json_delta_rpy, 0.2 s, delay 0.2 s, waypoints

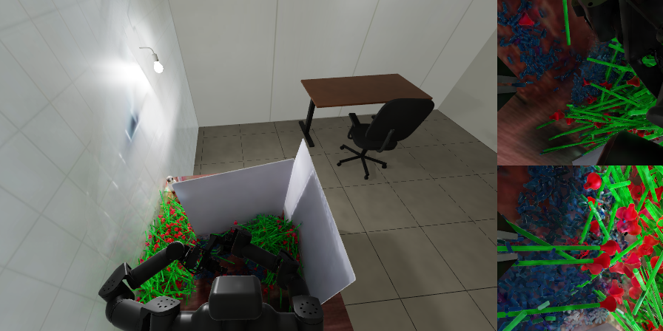R 415 157 63, -3 51 -86, 100 5 0, 15. L 272 102 185, -4 -60 -80, -46 -70 55, 3. Camera -60 -59 1338, 69 3 -73, 2 -100 -2

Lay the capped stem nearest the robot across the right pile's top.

{"right": {"position": {"x": 2.0, "y": -2.0, "z": -8.0}, "rotation": {"roll": -0.4, "pitch": -0.3, "yaw": 0.1}}, "left": {"position": {"x": -0.9, "y": -0.1, "z": 0.2}, "rotation": {"roll": 0.0, "pitch": 0.0, "yaw": -0.2}, "grip": 0.00}}
